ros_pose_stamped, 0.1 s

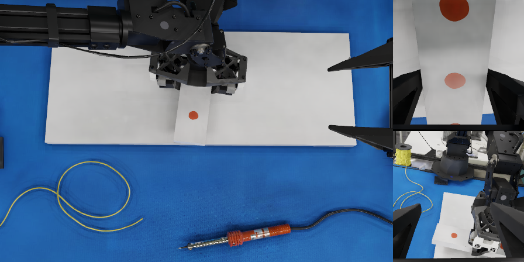R -7 -182 284, -2 100 -2, 98 2 18, 65. L 77 -5 64, -1 1 -100, -8 -100 -1, 54. Camera -150 4 771, 20 -2 -98, 2 -100 2
right_pose: {position: {x: -0.0067, y: -0.1822, z: 0.2839}, orientation: {x: -0.453, y: -0.554, z: -0.533, w: 0.451}}
right_gripper: {position: 0.0652}
left_pose: {position: {x: 0.0769, y: -0.0055, z: 0.0643}, orientation: {x: -0.999, y: 0.042, z: 0.003, w: 0.007}}
left_gripper: {position: 0.0538}

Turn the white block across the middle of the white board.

right_pose: {position: {x: -0.0069, y: -0.1821, z: 0.2840}, orientation: {x: -0.453, y: -0.554, z: -0.533, w: 0.451}}
left_pose: {position: {x: 0.0824, y: -0.0138, z: 0.0476}, orientation: {x: -1.000, y: 0.011, z: -0.001, w: 0.006}}
left_gripper: {position: 0.0127}
